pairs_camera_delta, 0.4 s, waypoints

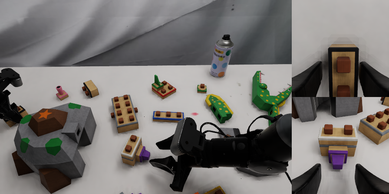R 32 141 479, -79 18 58, 34 -66 67, 43. L -427 57 628, 15 62 77, 78 41 -47, 48. Camera 471, -5 -73 -68

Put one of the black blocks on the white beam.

R: position x=+0 y=+0 z=+0 grip=+1 | L: position x=+2 y=+2 z=+0 rotation rx=+0.0 ry=+0.1 rz=-0.2 grip=-11
